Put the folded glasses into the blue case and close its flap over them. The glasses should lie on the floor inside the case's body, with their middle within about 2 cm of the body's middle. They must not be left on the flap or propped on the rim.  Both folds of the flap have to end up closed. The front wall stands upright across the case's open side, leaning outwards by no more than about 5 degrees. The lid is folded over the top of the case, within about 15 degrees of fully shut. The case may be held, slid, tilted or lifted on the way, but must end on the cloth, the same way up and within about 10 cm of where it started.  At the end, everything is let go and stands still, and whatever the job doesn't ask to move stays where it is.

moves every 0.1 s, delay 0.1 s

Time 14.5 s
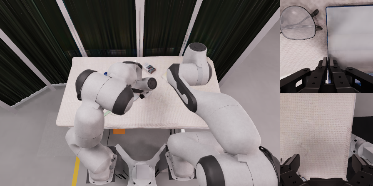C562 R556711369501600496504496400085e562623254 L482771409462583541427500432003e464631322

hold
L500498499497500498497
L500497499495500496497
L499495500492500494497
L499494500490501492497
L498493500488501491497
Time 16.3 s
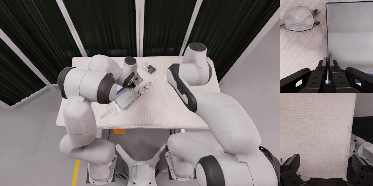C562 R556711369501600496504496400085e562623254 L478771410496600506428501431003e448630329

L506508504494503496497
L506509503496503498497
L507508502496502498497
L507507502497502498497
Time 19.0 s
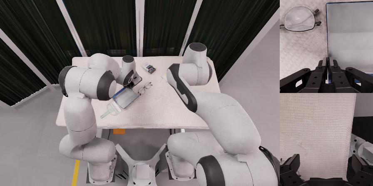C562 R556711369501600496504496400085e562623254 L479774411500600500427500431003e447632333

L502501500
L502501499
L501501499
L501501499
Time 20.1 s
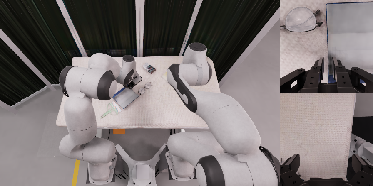C562 R556711369501600496504496400085e562623254 L479775411500600499427500432020e447633333

hold
hold
L499498501
L499498501
L499498501
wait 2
L499488500500500500514
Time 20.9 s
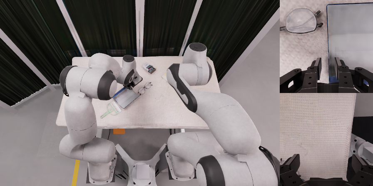C562 R556711369501600496504496400085e562623254 L480775411500600499427500432024e447633333

L499477500500500500514
L499462499500500500514
L500450497
L500457495501477501500
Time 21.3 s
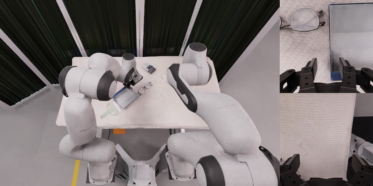C562 R556711369501600496504496400085e562623254 L480771413501600499427500432038e447632332

L498470494501453501500
L497485493500434501500
L496496492500425501500
L495500491499422501500
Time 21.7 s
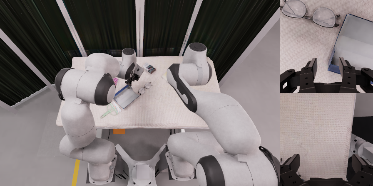C562 R556711369501600496504496400085e562623254 L481762413501600500463500407038e447628326

L495500492499421501500
L507492490504439503500
L519486487509457506500
L533487484512470508500
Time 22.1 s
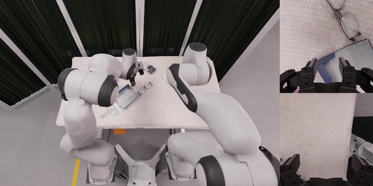C562 R556711369501600496504496400085e562623254 L482762413500600500533501406038e451628325

L540490482514476509500
L527494484511484506500
L522497487511486506500
L515499491511486506500
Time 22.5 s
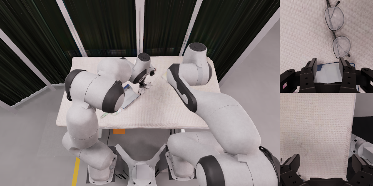C562 R556711369501600496504496400085e562623254 L496760409491599509553513416038e456627321

L514500493511486506500
L510501494508490504500
L510502495507491503500
L507502497507492504500
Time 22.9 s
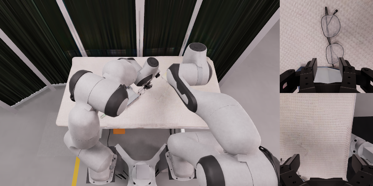C562 R556711369501600496504496400085e562623254 L502759406485598515561521424038e460627319

L505502499507492504500
L506502500506493504500
L506502500505493504500
L505502502505494504500
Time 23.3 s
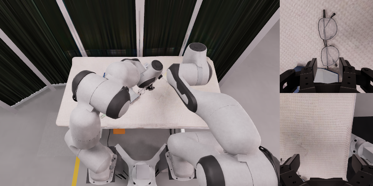C562 R556711369501600496504496400085e562623254 L505760405482597518565526428038e462628318

L505502503505494504500
L504502503506494504500
L502501503505495504500
L500501503504496503500
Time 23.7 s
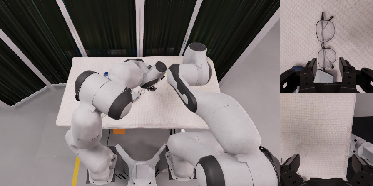C562 R556711369501600496504496400085e562623254 L508760404480596520567528431038e464628318

L497500504504497503500
L496500505504497502500
L495500505503498502500
L495500504503498502500
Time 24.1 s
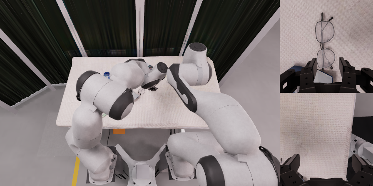C562 R556711369501600496504496400085e562623254 L509760404479596520568530432038e465629318

L496500504503498502500
L496500504503498502500
L496500504503498502500
L496500504503498502500
L496500504503498502500
L497500503503498502500
L498500501
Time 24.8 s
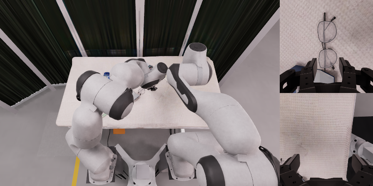C562 R556711369501600496504496400085e562623254 L508760405477595522568531434038e465629318

hold
hold
hold
hold
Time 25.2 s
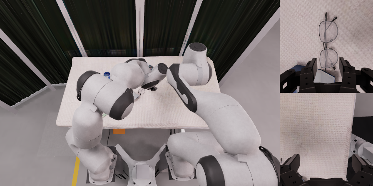C562 R556711369501600496504496400085e562623254 L508760405476595523568533434038e465629318

hold
L500513506
L500524511
L500531515
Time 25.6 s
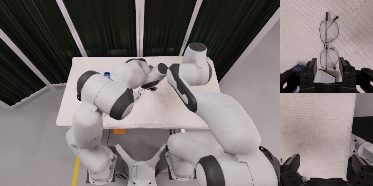C562 R556711369501600496504496400085e562623254 L507761405476594523568533435038e466630319

L502529515
L502527514
L502522512
L501517511
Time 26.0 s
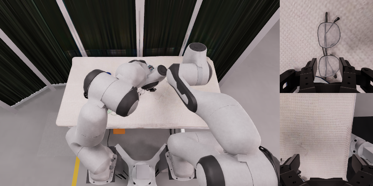C562 R556711369501600496504496400085e562623254 L507770408474594522568534435038e470634323

L501514510
L501511509
L501510507
L500509507
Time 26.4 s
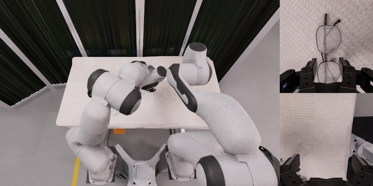C562 R556711369501600496504496400085e562623254 L506774410474594522568534435038e472637326

L500510506500500497500
L499510506500500497500
L500508506500500497500
L501505505500500497500
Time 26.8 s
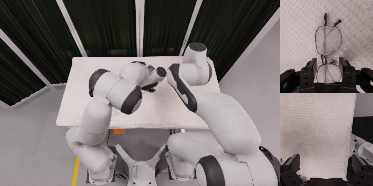C562 R556711369501600496504496400085e562623254 L506776410474594522568534435038e472638327

L502503504500501497500
L502501504500501497500
L502501503500501497500
L502501503
L502501503
L502501503
L502501503
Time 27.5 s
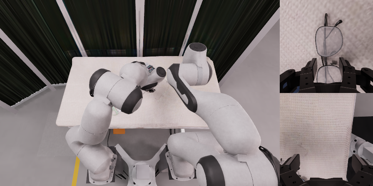C562 R556711369501600496504496400085e562623254 L506777411474594522568534435038e473639327

L501501502
hold
hold
L501501498
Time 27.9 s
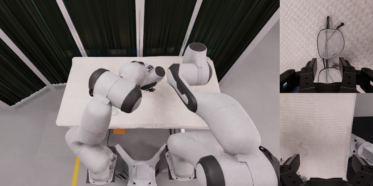C562 R556711369501600496504496400085e562623254 L506777412476594523569533435038e472639328

hold
hold
hold
hold
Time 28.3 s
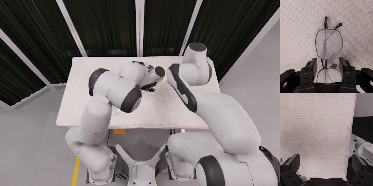C562 R556711369501600496504496400085e562623254 L506777412477595522568532434038e472639328

hold
L498501500
L497501500
L497502500
L498502500
L498502500500500500462
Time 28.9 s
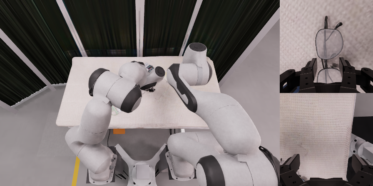C562 R556711369501600496504496400085e562623254 L506777412477595522568532434038e472639328

L499501500500500500462
L499501500500500500463
L499500500500499500476
L499501500500499500477
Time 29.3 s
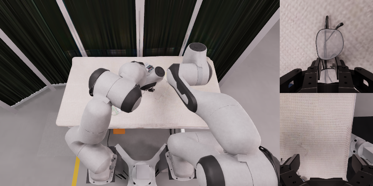C562 R556711369501600496504496400085e562623254 L506778412477595522568532434023e471638328

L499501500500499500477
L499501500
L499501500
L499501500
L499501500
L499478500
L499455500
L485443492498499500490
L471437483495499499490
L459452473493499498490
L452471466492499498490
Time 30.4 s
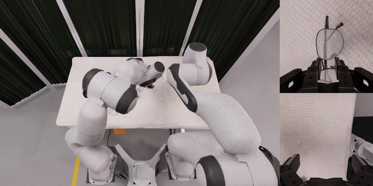C562 R556711369501600496504496400085e562623254 L503766413476595522568532434019e467633324

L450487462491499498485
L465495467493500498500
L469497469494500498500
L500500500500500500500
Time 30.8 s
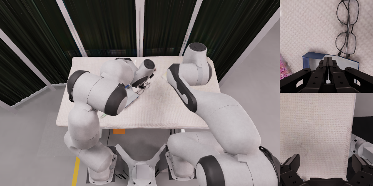C562 R556711369501600496504496400085e562623254 L488762406477596515569527433002e458627319

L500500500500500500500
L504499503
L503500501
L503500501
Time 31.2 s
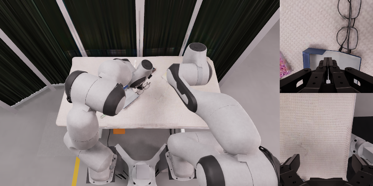C562 R556711369501600496504496400085e562623254 L487762405477596514569527433002e457626319

L513505502506501505514
L524509503512502510500
L534514504518502514508
L540517504520501516495
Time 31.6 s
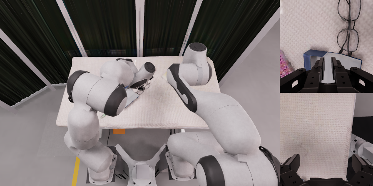C562 R556711369501600496504496400085e562623254 L489763405472594521566535433015e460627319

L538517506520501516500
L531514509518500515504
L523510512516500513505
L512504513512499509505
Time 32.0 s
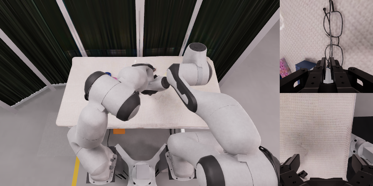C562 R556711369501600496504496400085e562623254 L501769404460584538557555439011e472633319

L508501513510499507505
L505498512510499507505
L505497510510499506500
L507497508510499506500
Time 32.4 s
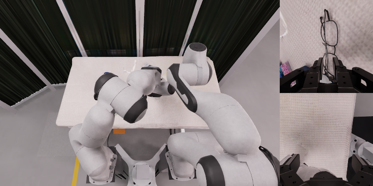C562 R556711369501600496504496400085e562623254 L505772406455578544553563443018e478637319

L509498506509499506500
L509498506509499506500
L509498507509499506500
L506497508508499504500
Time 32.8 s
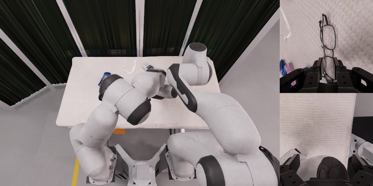C562 R556711369501600496504496400085e562623254 L507773406452573548549568446018e482640319

L503496507507499503500
L501495507506499502500
L499493507505498501500
L499493506504498501500
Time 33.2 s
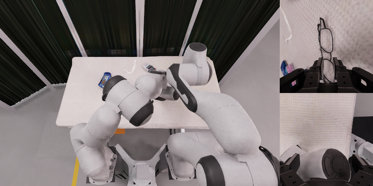C562 R556711369501600496504496400085e562623254 L509774406450571551547571448018e484642319

L499492506504499501500
L499493505504499501500
L499493504504499501500
L499493504504499501500
L499493504504499501500
L499493504504499501500
L499493504504499501500
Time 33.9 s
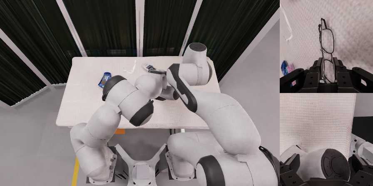C562 R556711369501600496504496400085e562623254 L508774407450570551548571448018e485642319

L500494503504499501500
L501495502
L501497501
hold
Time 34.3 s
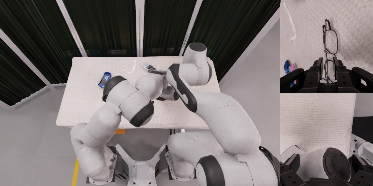C562 R556711369501600496504496400085e562623254 L508772408449568553547573451018e485642318

hold
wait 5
L495504503500500500493
L491506505500500500493
L490507505499500500494
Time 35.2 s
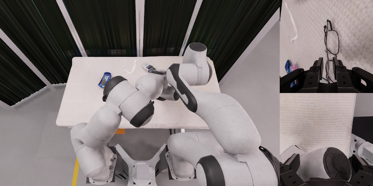C562 R556711369501600496504496400085e562623254 L508772408449568553547574452015e485642318

L491510505
L493511505
L495512505
L496512506
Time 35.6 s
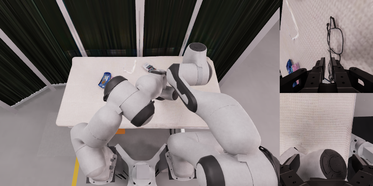C562 R556711369501600496504496400085e562623254 L505773410448566553546575452012e486643319

L496512507
L496511507
L497511507
L498509505
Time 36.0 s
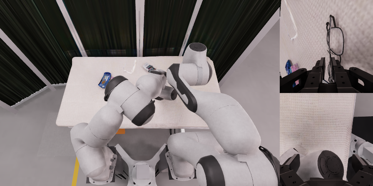C562 R556711369501600496504496400085e562623254 L503775411447566553546575452012e486644320

L500508504
L501507503
L501507502
L501507502
